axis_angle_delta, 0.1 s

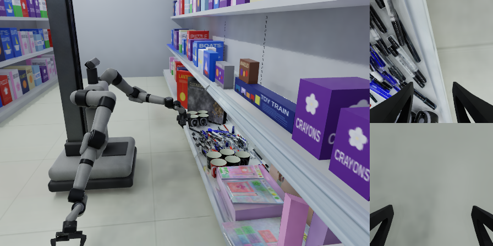R 17 -779 -47, 3 -76 -65, -96 -21 21, 89. L 617 226 112, 23 16 -96, -96 19 -20, 45. Base. Camera 397 -1703 850, 10 93 -34, 99 -11 0

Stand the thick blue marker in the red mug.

right position: 0.0 0.0 0.0; rotation: 0.16 -0.05 -0.99 0.1
left position: 0.0 0.0 0.0; gripper: 4.6
base: 1.0 0.3 0.1
